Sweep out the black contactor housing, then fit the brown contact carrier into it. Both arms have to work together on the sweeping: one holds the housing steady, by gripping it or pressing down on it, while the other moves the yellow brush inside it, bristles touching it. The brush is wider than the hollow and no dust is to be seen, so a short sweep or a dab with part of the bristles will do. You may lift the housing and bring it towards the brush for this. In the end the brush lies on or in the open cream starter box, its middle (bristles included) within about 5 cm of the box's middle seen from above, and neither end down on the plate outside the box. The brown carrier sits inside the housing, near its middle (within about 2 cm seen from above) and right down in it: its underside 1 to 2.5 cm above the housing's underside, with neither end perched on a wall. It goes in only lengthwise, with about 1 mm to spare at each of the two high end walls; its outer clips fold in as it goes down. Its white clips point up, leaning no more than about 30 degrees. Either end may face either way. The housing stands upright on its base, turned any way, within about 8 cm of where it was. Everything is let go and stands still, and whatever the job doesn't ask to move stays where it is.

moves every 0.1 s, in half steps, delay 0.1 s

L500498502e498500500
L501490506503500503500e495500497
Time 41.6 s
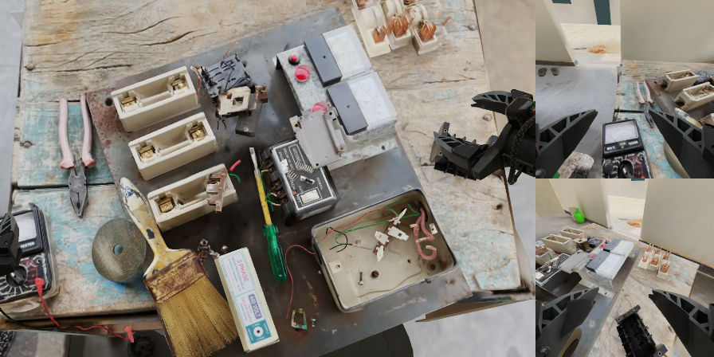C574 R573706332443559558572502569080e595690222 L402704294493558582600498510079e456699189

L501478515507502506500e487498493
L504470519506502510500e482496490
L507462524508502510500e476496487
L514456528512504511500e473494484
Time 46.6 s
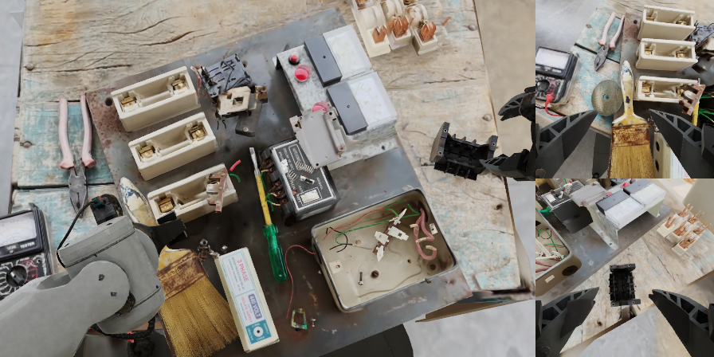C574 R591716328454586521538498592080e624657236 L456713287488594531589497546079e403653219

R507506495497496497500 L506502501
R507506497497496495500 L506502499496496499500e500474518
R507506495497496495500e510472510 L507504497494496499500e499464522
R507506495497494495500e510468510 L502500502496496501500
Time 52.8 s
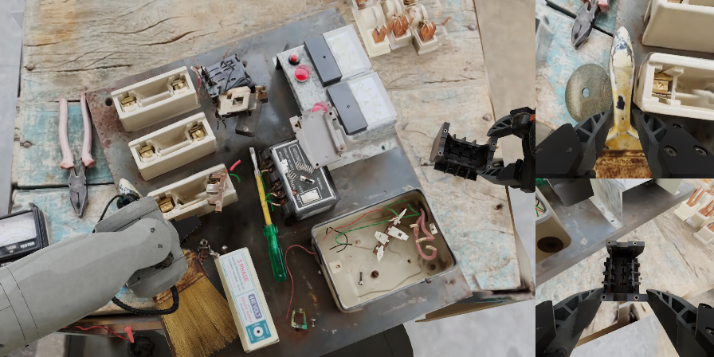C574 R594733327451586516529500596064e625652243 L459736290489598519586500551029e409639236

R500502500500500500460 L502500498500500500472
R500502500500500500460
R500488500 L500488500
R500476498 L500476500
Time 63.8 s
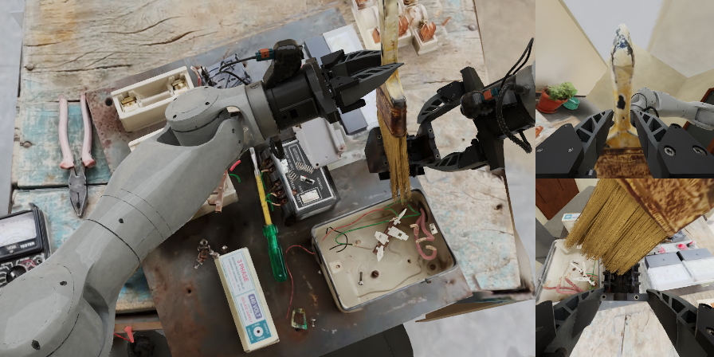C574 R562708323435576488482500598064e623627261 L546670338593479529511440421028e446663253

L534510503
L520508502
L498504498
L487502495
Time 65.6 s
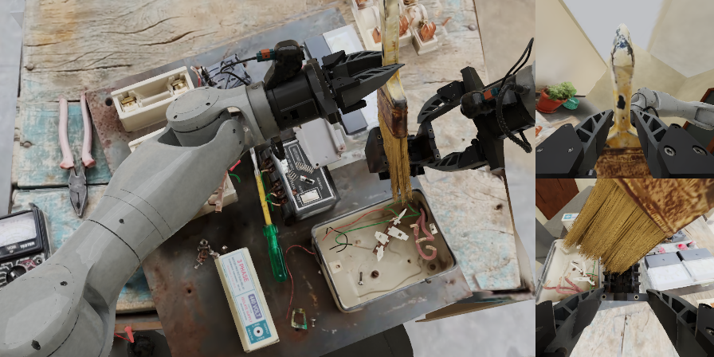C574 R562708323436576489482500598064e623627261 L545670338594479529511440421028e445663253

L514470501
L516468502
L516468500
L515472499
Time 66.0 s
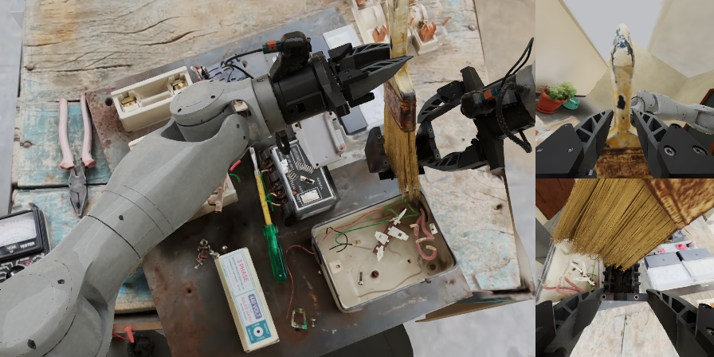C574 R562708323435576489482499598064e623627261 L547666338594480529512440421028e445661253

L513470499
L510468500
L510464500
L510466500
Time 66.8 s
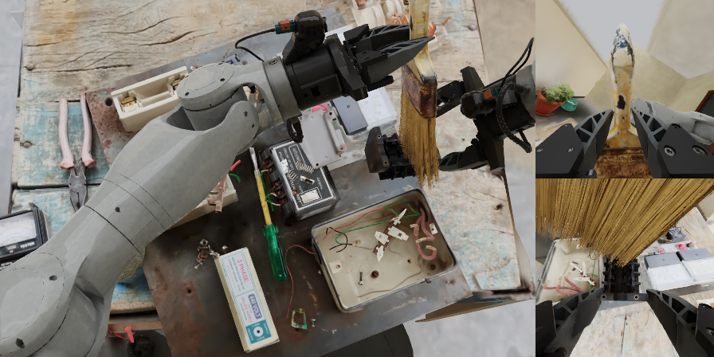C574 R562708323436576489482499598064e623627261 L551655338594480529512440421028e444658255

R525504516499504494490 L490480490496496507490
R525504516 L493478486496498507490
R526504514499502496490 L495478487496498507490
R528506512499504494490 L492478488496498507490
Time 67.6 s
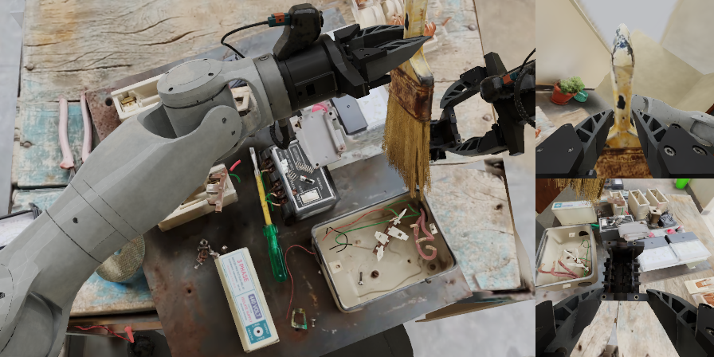C574 R572709330440579493487499599064e622625264 L547650335594494534523437426028e434654252

R526506512499504494490 L487510487496496507490
R528506512499504494490 L489510485494498507490
R526506514 L489508487494498507490
R526506514501504496490 L489506487496498507490
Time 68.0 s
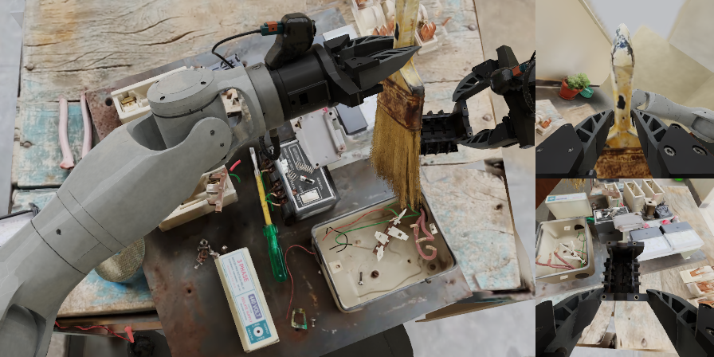C574 R577710333442581494490499599064e620624265 L545652333593501536528435429028e430654250

R528508512499504494490 L487506487496498507490
R520504511 L490506490496498507490
R520508511499502496490 L488508489496496507490
R522514511499502496490 L487510485494496509490
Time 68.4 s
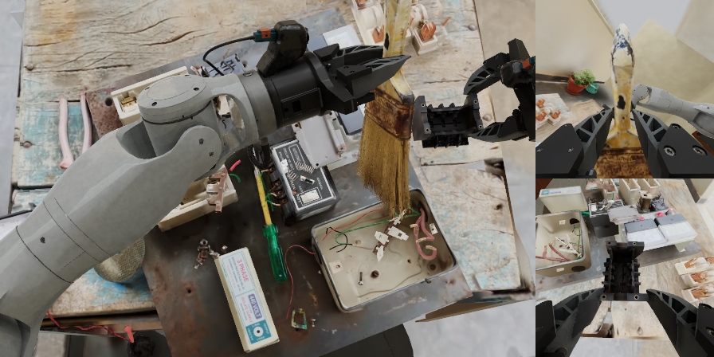C574 R581711336444583496492499600064e619623268 L542654331592507538533435432028e426653248

R524516512501504496490 L483512484493496511490
R526516512501504494490 L483510484493496511490
R524516512 L483510484493496511490
R520514513499502496490 L487508485496498509490
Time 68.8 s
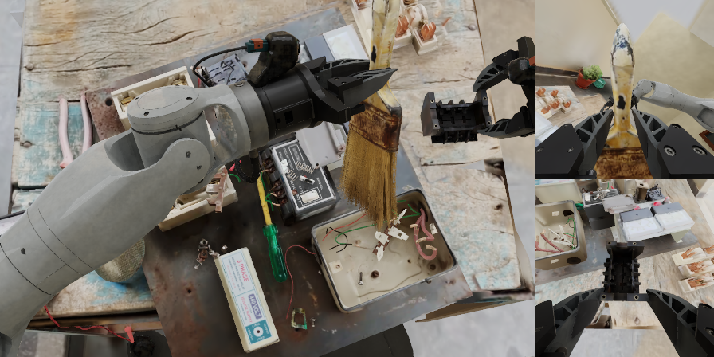C574 R586713339447584498494499600064e617622270 L538658328590517541541434437028e422651246

R519520508 L485508484496498509490
R513524507 L483512484493496511490
R513530505500502498490 L483512484493496513490
R513530505 L484512482493496513490
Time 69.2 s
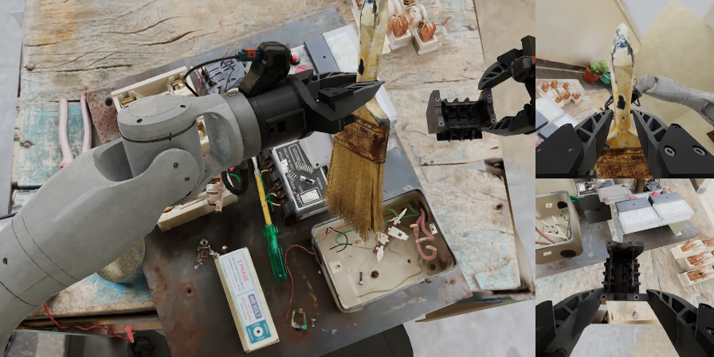C574 R589717341448585498495499600064e614622274 L535660325587526542548435441028e419650244

R511528505 L482512482493496511490e488500489
R509530506 L482514482493496511490e489502487
R508532502 L483512484494496509490
R506534499 L483512484493496511490
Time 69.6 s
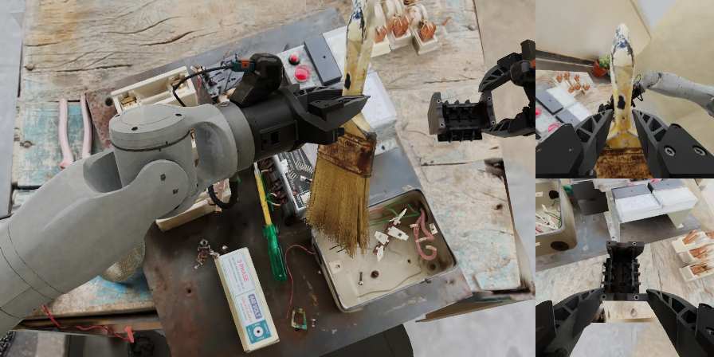C574 R591722342448585499496499600064e611624277 L530664322583535543555437446028e417649242

R504532501e476506523 L483512484493496511490
R504532501e474506527 L483512484493496511490
R509528498 L487510487496498509490
R509526496 L489508487496498509490
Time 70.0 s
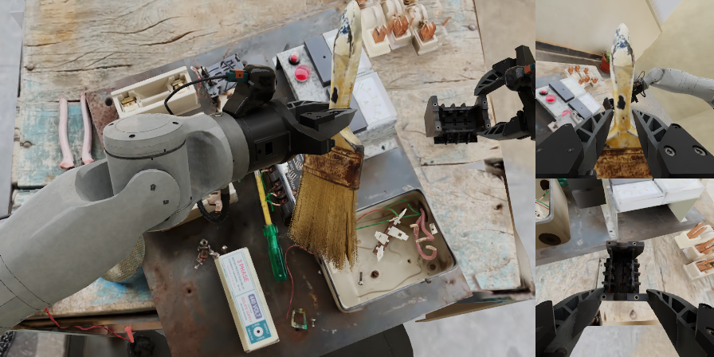C574 R591728343448585499496499600064e607626282 L527667319579544544562439451028e414647240

R504526499 L485512486493496511490
R502524498 L483512486493496511490
R500520498 L483512486495496511490
R500510500498500498516e483498513 L485512484495496511490
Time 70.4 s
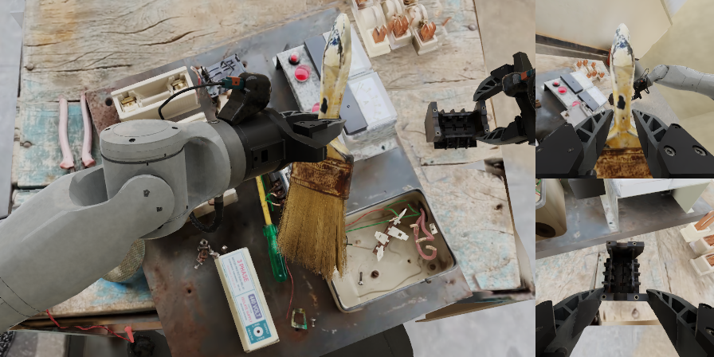C574 R592732342448586498496499600064e605629284 L523669316574552544568441455028e413645239

R498504500500500498516e483492513 L485512484493496511490
R502502498500500498514 L483512484493498511490
L483514486493498511490
R504488499 L485512486496496509490
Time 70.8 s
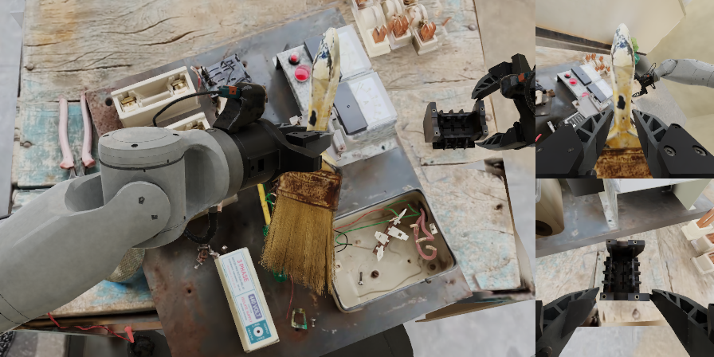C574 R592733343449586499496499600078e603628285 L520672313568559543573445460028e412642239

R507476497500498500500 L485512486496496509490
R508470500 L485512486494496509490
R508470500e503476497 L484510488494496509490
R509470498500498500500e503474497 L487510487495496511490e500500500
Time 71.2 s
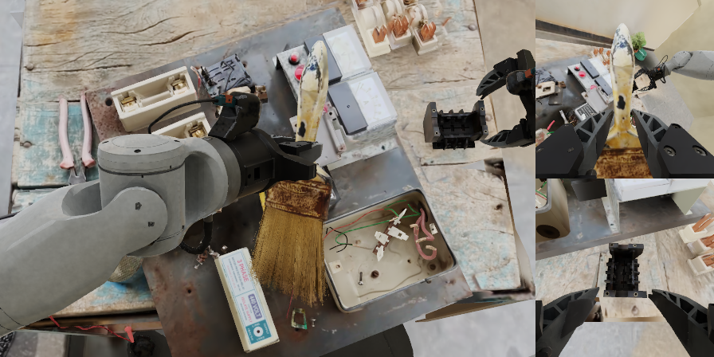C574 R593729342449586499496499600078e605625284 L516675310563566542578448464028e411641238

R511470498 L487512487495498511490e500502500
R506472501 L491510486494498507490
R498478491503496497500 L487512487494496509490
R487482483503490495500 L483512486493496511490
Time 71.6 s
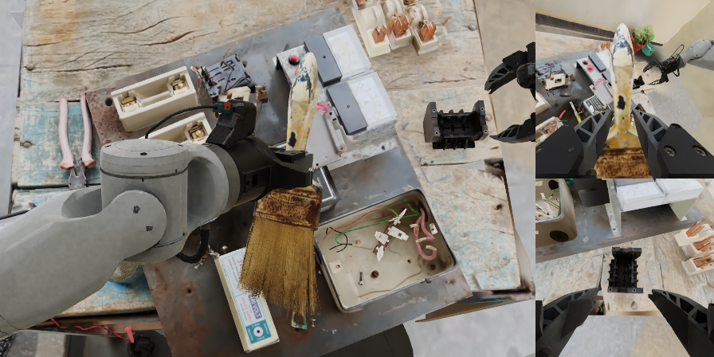C574 R595724342450587497493499600078e606621283 L513677308557572541582453468028e411640238

R479478483505488497500 L483514486493496511490
R481480485505490497500 L481514485493496511490
R481480484505490495500 L481514484493496513490
R486486491502494498500 L488508491496498507490
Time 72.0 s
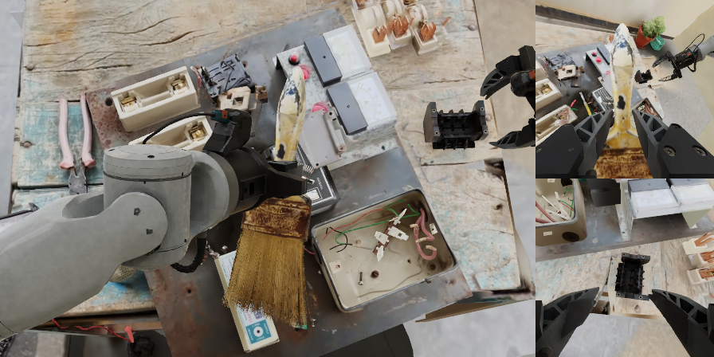C574 R592721338455589495485497599078e608615280 L509681305549578538587458473028e410638238

R484488490502494498500 L490508492496498507490
R485490484503490495500 L485514486495496511490
R477484483505488495500 L483514484495496513490
R477484483505488497500 L485514482493496511490
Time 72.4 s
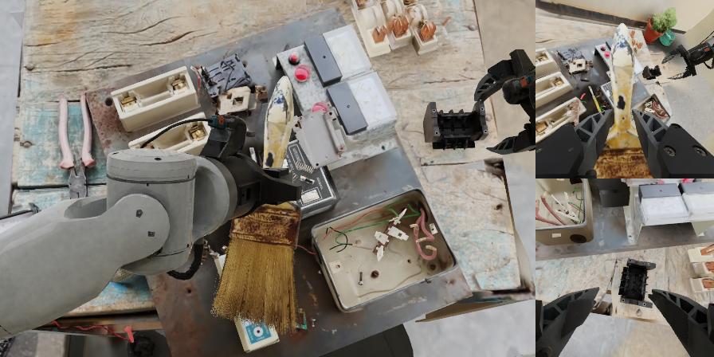C574 R589719335458591495479496598078e609610277 L506683302542583537590464477028e410636239

R477484483503488497500 L483514484493496511490
R485488486503492497500 L489512487494498509490
R482488488503490497500 L489510487494498509490
R482490482503488495500 L485512486493496511490
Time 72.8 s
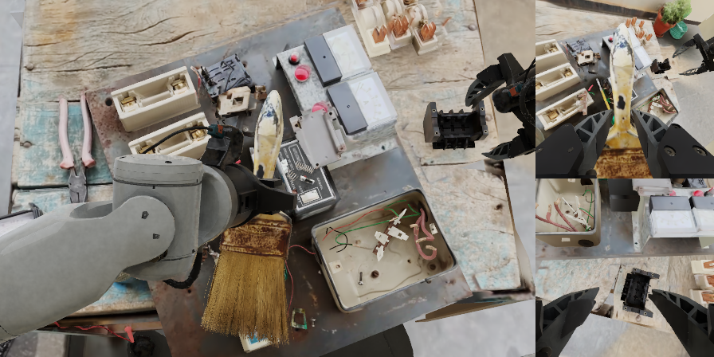C574 R585716332461592493471495596078e609606275 L502686299535587533593469481028e411634239

R480488481505488495500 L483514486493496513490
R480486479503488495500 L483516484493496513490
R480486481503488495500 L483516484495496511490
R483490486503492497500e505488487 L489512487496496509490
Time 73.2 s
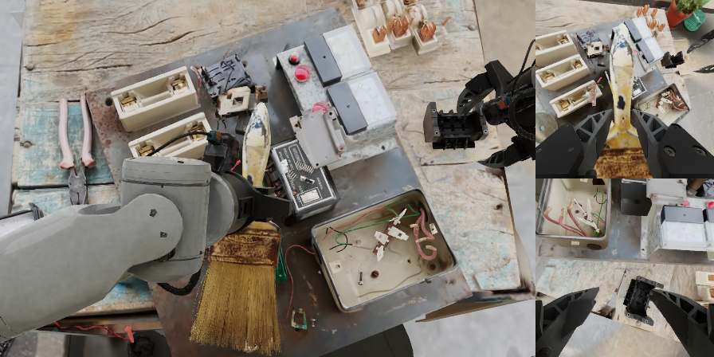C574 R582714328466594492462494592078e608601273 L498689296527592530596477485028e411632240

R483492484503492497500e507490487 L489510487494498509490
R478492481503490497500 L485512486493496511490
R476492478503488495500 L480514487493496513490
R480492477503488495500 L483514486493496511490e507468508
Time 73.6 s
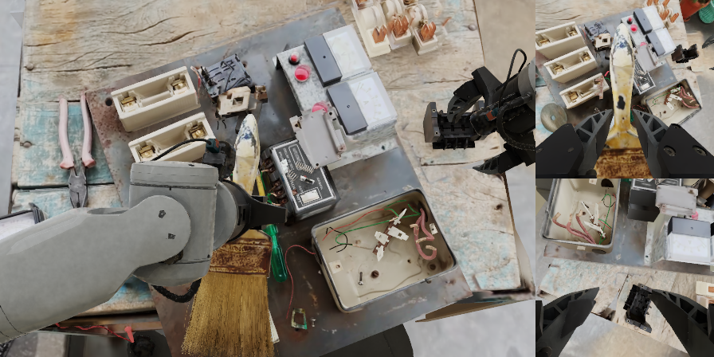C574 R578713325470595492456494589078e608598272 L495691294519595526598483489028e412631241

R480492477503488495500 L483514486493496511490e505464505
R482494482503490497500 L482512488495496511490
R480494481503490497500 L490510492496498507490
R482496478503490495500 L493508492497500505490
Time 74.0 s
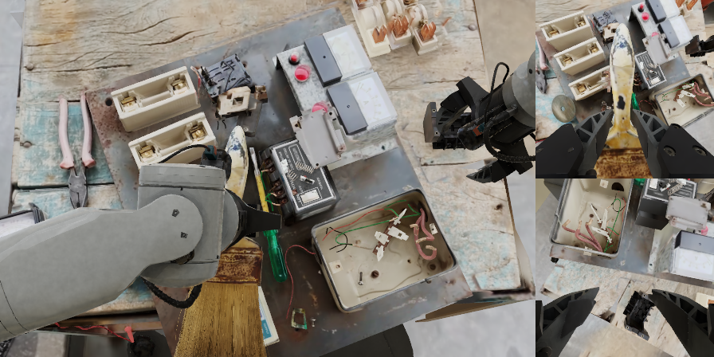C574 R574711321475596492448493585078e607595270 L491694291512597523599490492028e413626242

R479496477503490495500 L493506494497498505490e507472506
R479498475503490497500e502490490 L493506494497498505490e507468504
R479496477503488497500e502492490 L490504498499498506490
R477496476503488497500 L493506494499498506490
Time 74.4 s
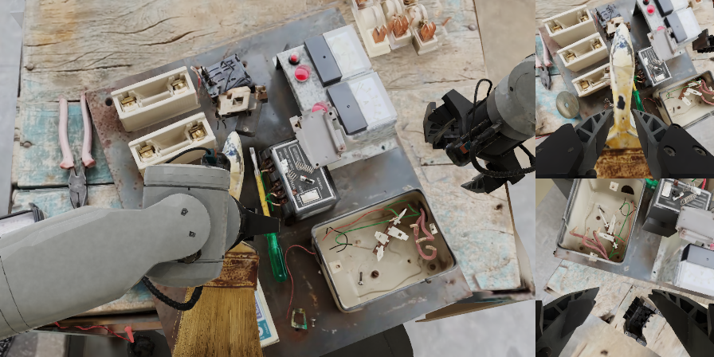C574 R571711316479598492442494581078e606592269 L490695290508597521600493493028e414622243

R485496486502494498500 L497504497
R485498486502494498500 Le504480501
R484500482503492497500 Le502478498
R479500475503490495500
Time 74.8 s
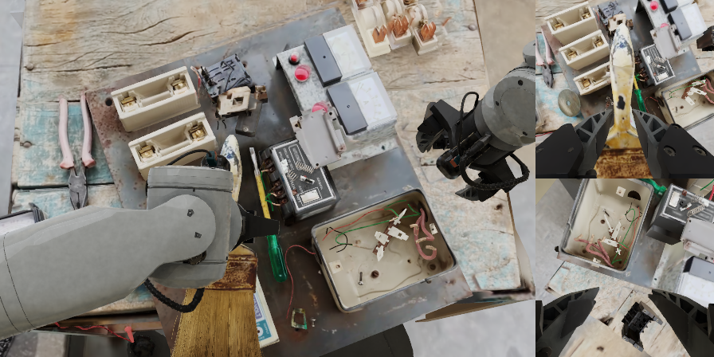C574 R568711313482598493437494577078e605590269 L489696289506598520600495494028e415621243

R479500477503490495500
R477500476503488497500
R479500477503488497500
R482500480503492497500
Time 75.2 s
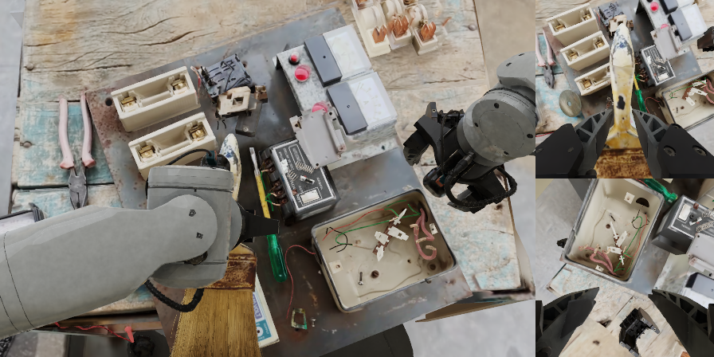C574 R564711309487599494431495572078e603588269 L489695289506598521600495494028e415619243

R482500480503492497500 Le500486498
R480500477503490497500e500500500 Le500486498
R479502475501490496500e500500502
R477502474501490496500
